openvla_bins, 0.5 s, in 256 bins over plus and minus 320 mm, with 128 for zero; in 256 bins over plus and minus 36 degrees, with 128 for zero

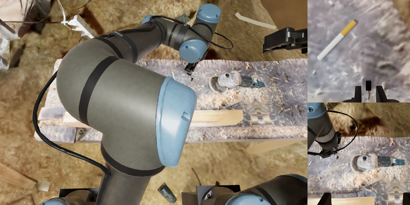R 307 -126 433, 0 -4 100, 100 1 0, 87. L 175 -149 861, -2 42 91, 55 -76 36, 22. Camera 752, 1 -42 -91

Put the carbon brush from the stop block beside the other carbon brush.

128 128 128 128 128 128 254 128 118 107 128 128 128 62
